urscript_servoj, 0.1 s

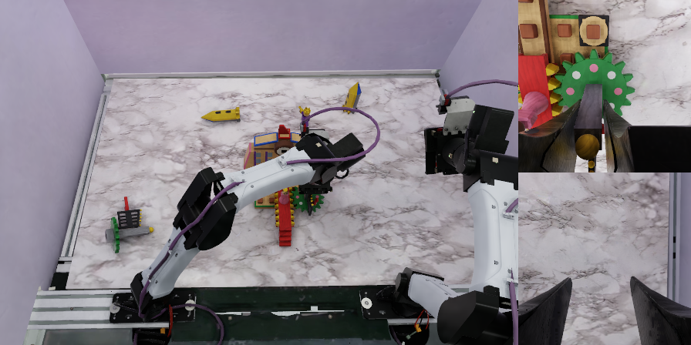R joints -14 62 65 -48 -4 -17, 280 -375 224, 70 -12 -70, 1 -99 17, 56. L joints -61 128 116 -63 -24 -57, 278 -88 87, 47 0 -88, 0 -100 0, 18. Camera -166 52 944, 50 -1 -87, -1 -100 0
servoj([-0.2497, 1.0862, 1.1364, -0.8303, -0.0668, -0.3043]) # right
rq_move(90) # right
servoj([-1.0638, 2.2316, 2.0198, -1.0938, -0.4268, -0.9897]) # left
rq_move(202) # left

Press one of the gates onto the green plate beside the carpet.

rq_move(89) # right
servoj([-1.0650, 2.2376, 2.0526, -1.1214, -0.4271, -0.9909]) # left
rq_move(255) # left
